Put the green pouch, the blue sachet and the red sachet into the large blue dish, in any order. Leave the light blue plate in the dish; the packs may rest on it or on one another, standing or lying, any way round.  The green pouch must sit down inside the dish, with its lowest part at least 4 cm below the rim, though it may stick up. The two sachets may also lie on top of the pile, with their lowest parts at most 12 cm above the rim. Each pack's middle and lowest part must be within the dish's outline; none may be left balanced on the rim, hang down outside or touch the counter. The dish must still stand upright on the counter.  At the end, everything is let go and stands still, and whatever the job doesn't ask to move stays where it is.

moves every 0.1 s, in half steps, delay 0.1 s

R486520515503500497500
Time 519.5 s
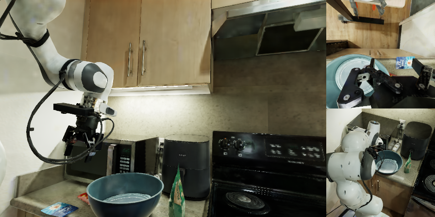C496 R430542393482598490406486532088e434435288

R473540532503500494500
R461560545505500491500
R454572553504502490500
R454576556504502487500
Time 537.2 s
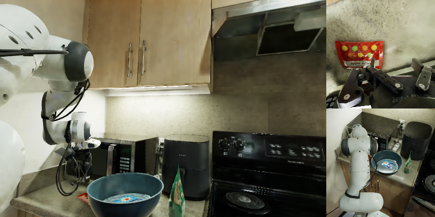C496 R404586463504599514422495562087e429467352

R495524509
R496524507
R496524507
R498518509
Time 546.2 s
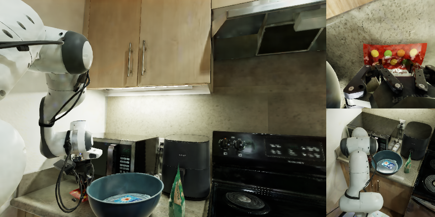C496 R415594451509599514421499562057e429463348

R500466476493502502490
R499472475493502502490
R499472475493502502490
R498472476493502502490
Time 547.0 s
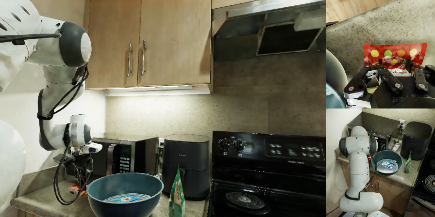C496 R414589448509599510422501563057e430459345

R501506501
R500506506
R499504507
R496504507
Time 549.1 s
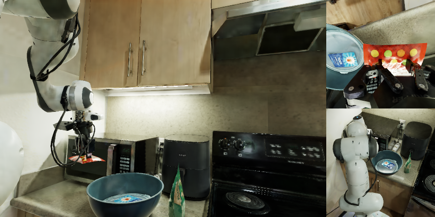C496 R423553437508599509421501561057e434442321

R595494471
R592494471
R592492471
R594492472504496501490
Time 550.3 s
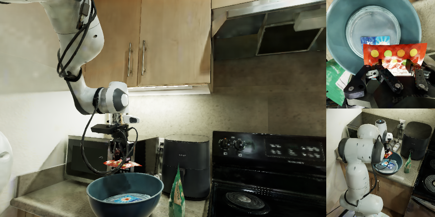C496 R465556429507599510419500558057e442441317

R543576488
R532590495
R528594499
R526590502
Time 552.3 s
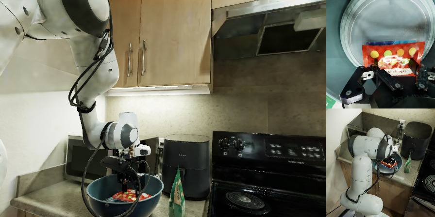C496 R474585427507599510418500557077e447448332

R507502498
R506502500
hold
hold
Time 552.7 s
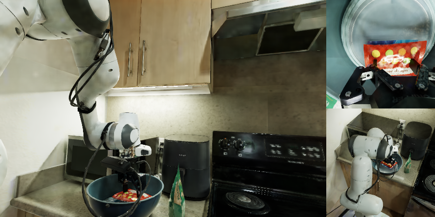C496 R475586427508599511418500557077e447449332

hold
hold
hold
hold
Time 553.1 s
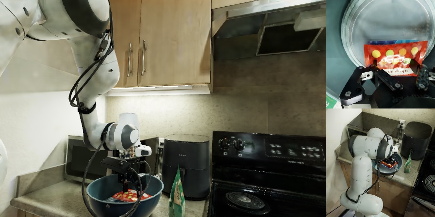C496 R474586427508599511418500557077e447449332

hold
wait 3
R504458498500496500500
R510418498500494500500
R523376496499486501500
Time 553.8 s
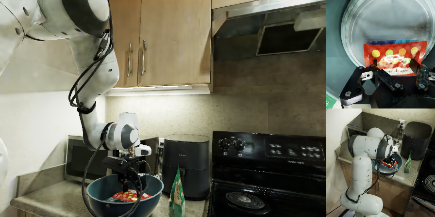C496 R475582428508599512417500555077e446447328

R534346490492478503500
R542332487490474505505
R548332487489472503505
R546338485487472505506
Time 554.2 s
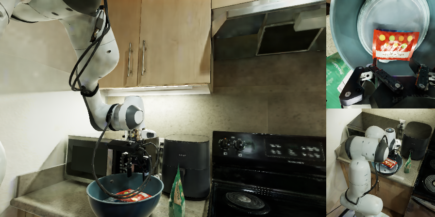C496 R481559428506599511410501544082e446442320

R545346487487472505500
R549352488487468505505
R556356492486466506500
R565382492487468505500
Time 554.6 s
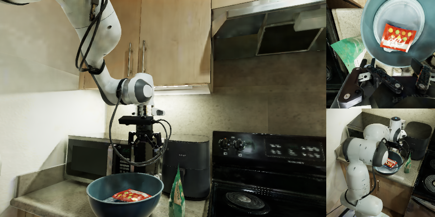C496 R488540427504600508405502531087e446440314

R569406493489472506500
R576444494489476506500
R583474495489476506500
R591504499487478505500
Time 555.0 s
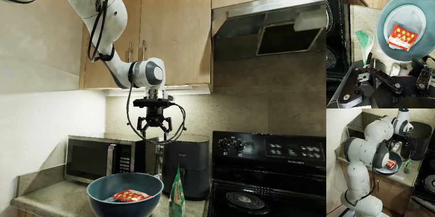C496 R498528425502600506402501518087e448440314

R591524502487480505500
R584534504490486505500
R571536506493490505500
R560530506493494505500
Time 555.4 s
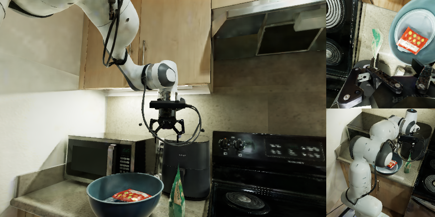C496 R511533424501600502400501510087e452442319

R540516507496496504500
R533510509
R529506507
R528506505
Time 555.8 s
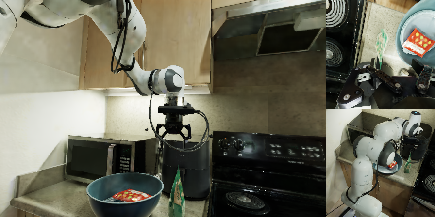C496 R516536424501600501400501508087e455445322

R528508505
R527508506497498503500
R526508507
R526508507
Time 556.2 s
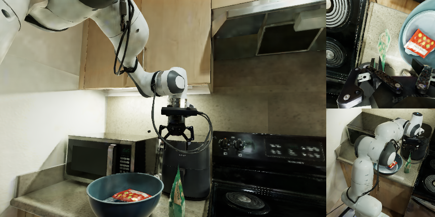C496 R518538424500600501400500507087e456445323

R524508506
R520504505
R516500506
R513498507
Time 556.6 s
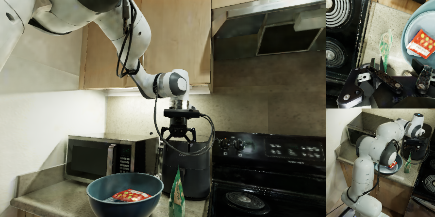C496 R520539424500600500400500507087e457446325

R510496507
R510496507
R510496507
R509498505
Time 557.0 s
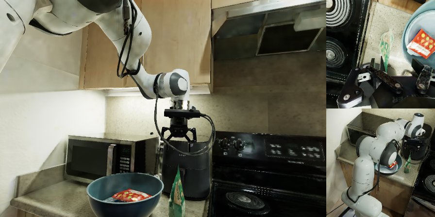C496 R521539424500600501400500507087e457447325

R503500503
hold
R496498499
R494498497
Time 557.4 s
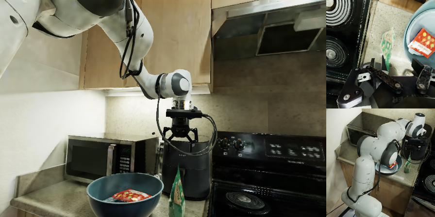C496 R522539425500600500400500507087e458447326

R497498497
hold
hold
hold
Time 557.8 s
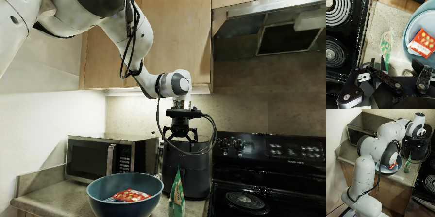C496 R522539425499600500400499507087e458448326

R500528497500504500491
R501558496501508499491
R501586496501510499479
R504604498503512497485
R504606501503510497469
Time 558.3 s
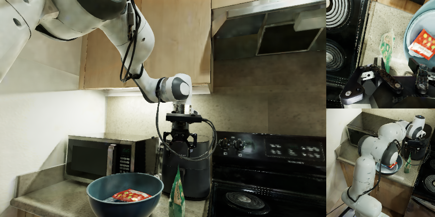C496 R522549424498600498400498509064e459449328

R503598503504508496480
R503572503504506496481
R500542503504506496490
R500516503504506496500
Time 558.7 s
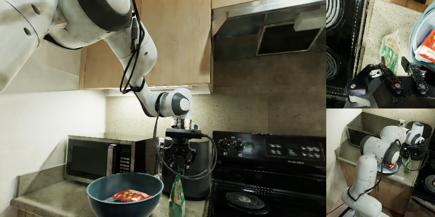C496 R522560423498600497400498510044e461452331

R499502504507506495460
R500500506507506495460
R500500503506506497460
R499500501504506496470
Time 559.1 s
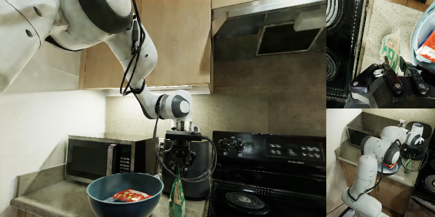C496 R522560424498600498401499511015e461452332

R499500499504504496481
R497500497503502497489
R497500497503500497491
R499500499501500499491
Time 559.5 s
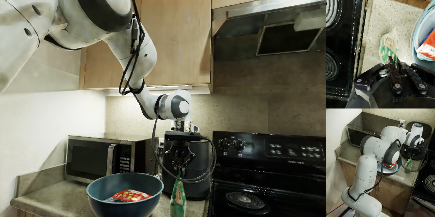C496 R522560424499600500401499512009e460451331

R499500499500500500491
hold
hold
hold
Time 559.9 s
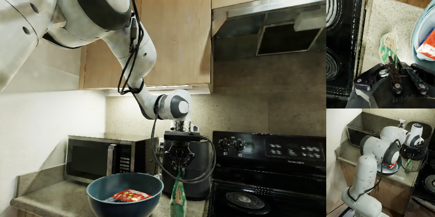C496 R522560424500600501401500512009e460450330

hold
R500460500
R501420499
R501422499
R500432497
R501456496
R503476494
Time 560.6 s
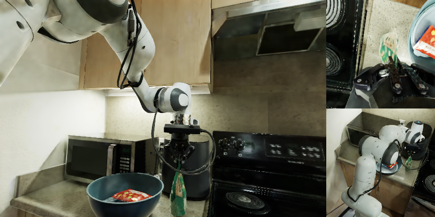C496 R522552424500600502401499512009e459449328

R504490496
R506496497
R506500500
R506502503
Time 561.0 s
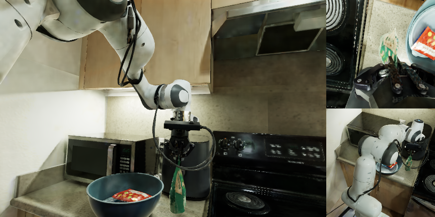C496 R522550424499600500401499512009e459449327

R504502504
R504504504
R503504503
R500504503
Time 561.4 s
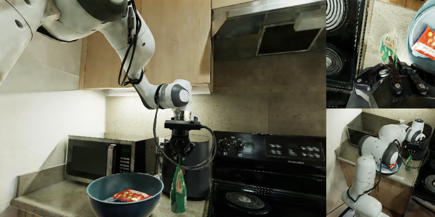C496 R522550424499600500401499512009e459449328

hold
hold
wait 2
R497454494501484499491
R495410487501468499491
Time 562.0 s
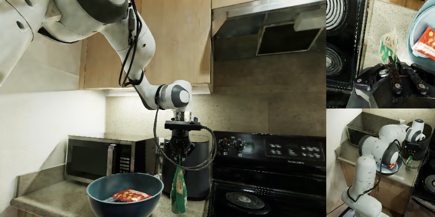C496 R522549424500600500400500510009e459448327

R491370481500454500491
R485344475501446501491
R471350470501444501491
R461368469501444501491
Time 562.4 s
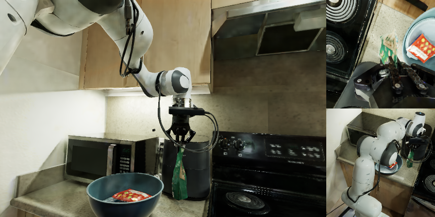C496 R521531423500600499401500489009e457446323

R448404471501444501491
R442434474501442501491
R433458476501442501491
R427474473501440501491
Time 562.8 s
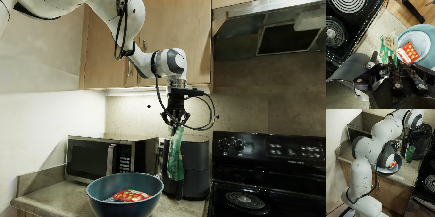C496 R514517420500600500407500464009e453442317

R415488471501440501491
R407496465500440500491
R400500464500442500491
R398502463503442500491
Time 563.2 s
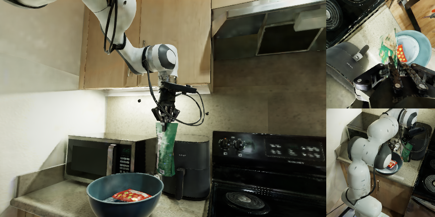C496 R501515418500600498422499438009e448439311

R401508463503440500491
R405514464504440498491
R414526467506442500491
R418534471507444498491
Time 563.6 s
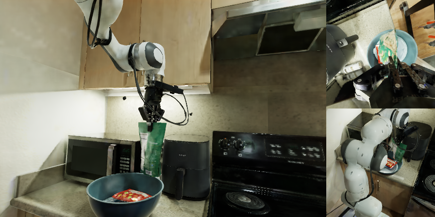C496 R487516415499600497442497419009e444437306

R423548475507454498491
R426558477508466500491
R433568479508474500491
R437576480508478500491
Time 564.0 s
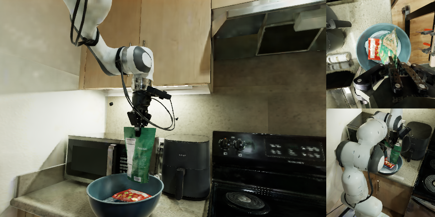C496 R478523413499600496454496411009e442436303

R444582481508480500491
R448584482508482500491
R453578483508484500491
R460570485508484500491
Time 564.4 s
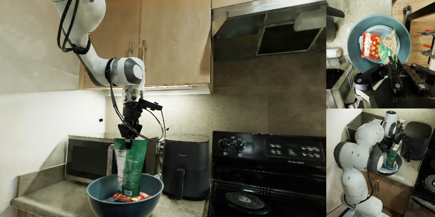C496 R470535411500600496460496408009e441436302

R466558487508486500491
R476538491510488501491
R481530494510490501491
R483526495510492501491
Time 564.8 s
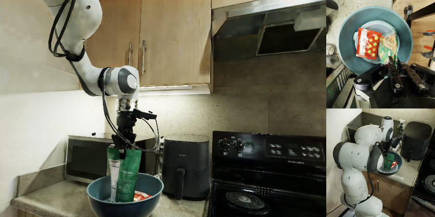C496 R467542409500600496463496407009e440436302

R481526496508492500491
R481526496508492500491
R481524496508492500491
R484524496507492501491
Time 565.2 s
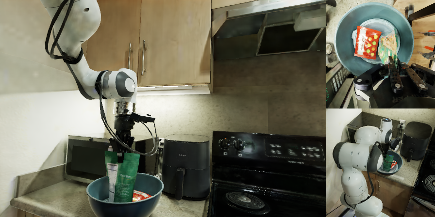C496 R465546409500600497465497406009e440436302

R486524498507492501491
R486524498507492501491
R489518500507492501532
R490514502507494501532
